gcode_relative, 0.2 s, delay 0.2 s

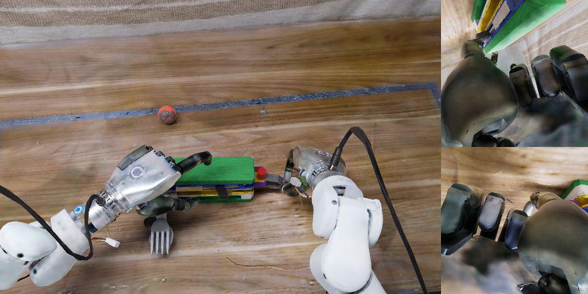R 505 -160 44, 20 29 -94, -83 55 0, 0, tips -3 -155 237, -5 -159 236, 5 -144 145, 30 -140 147, 46 -147 132. L 490 17 114, 33 -62 -71, 64 -40 65, 62, tips -53 130 237, -51 203 234, -22 150 141, 1 149 140, 15 160 128. Camera 29 42 881, 57 -9 -82, -15 -99 0

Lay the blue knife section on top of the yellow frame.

T2 G91 G1 X-3.8 Y9.9 Z-1.7 A0.6 B-6.9 C-2.2 S56.1
T2 M100 (thumb) 0.8 2.1 -0.2
